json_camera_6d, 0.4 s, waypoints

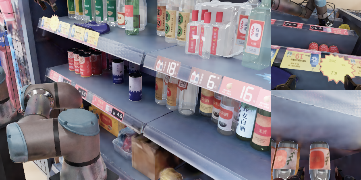R -359 146 1843, 45 7 89, -87 -21 46, 59. L -416 -396 1438, 35 65 68, -75 -24 62, 88. Camera 947, 0 -92 -40
{"right": {"position": [-0.359, 0.146, 1.843], "rotation": [-0.217, 0.976, 0.028, -0.866, -0.206, 0.457], "gripper": 0.059}, "left": {"position": [-0.416, -0.396, 1.438], "rotation": [-0.566, 0.721, -0.399, -0.746, -0.243, 0.620], "gripper": 0.088}}

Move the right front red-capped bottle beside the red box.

{"right": {"position": [-0.351, 0.119, 1.695], "rotation": [-0.051, 0.991, 0.126, -0.986, -0.070, 0.154], "gripper": 0.059}, "left": {"position": [-0.416, -0.396, 1.438], "rotation": [-0.566, 0.721, -0.399, -0.746, -0.243, 0.620], "gripper": 0.088}}
